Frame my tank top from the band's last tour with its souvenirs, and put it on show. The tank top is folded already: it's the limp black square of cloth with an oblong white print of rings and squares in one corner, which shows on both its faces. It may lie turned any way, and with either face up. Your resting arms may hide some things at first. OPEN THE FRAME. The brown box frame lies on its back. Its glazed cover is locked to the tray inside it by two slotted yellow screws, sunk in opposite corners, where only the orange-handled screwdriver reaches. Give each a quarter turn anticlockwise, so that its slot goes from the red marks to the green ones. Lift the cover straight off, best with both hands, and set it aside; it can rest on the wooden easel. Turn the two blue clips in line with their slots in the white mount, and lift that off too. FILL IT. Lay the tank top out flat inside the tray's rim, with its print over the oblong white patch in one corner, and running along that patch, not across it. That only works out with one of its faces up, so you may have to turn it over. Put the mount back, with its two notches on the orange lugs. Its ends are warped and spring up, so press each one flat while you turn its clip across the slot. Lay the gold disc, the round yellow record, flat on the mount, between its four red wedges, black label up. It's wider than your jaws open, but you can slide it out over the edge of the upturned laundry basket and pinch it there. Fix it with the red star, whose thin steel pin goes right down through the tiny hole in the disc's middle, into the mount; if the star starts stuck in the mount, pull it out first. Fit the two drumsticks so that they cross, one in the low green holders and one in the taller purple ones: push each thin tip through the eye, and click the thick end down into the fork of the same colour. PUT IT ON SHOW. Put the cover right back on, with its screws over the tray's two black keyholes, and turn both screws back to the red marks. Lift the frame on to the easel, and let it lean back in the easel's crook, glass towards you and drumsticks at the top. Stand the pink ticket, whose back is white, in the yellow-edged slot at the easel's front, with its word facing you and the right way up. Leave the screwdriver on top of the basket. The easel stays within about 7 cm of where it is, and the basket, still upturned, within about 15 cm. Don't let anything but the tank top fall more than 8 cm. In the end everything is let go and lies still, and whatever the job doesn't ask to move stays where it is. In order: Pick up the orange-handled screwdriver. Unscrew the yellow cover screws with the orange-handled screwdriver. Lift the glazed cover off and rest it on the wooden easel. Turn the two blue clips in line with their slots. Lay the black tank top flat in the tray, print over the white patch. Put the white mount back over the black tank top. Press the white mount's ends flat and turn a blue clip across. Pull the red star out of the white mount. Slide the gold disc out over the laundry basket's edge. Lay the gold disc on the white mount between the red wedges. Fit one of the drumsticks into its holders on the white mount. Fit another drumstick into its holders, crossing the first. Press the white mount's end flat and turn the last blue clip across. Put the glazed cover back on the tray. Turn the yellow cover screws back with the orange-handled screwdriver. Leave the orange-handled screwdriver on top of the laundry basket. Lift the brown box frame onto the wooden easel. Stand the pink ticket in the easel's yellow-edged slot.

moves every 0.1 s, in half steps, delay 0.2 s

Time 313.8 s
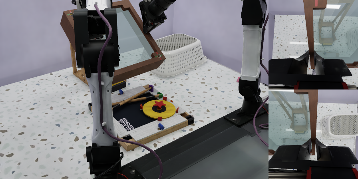C530 R513603540454568558579502561018 L458601498455568558580501560018

R570502414478506480490 L548504408476502480490
R570504408474508480490 L552504402472504476490
R568502402472508480490 L552500398472504476490
R556492418478506486490 L544490410478504480490
R554494414478506486490 L544496410478504480490
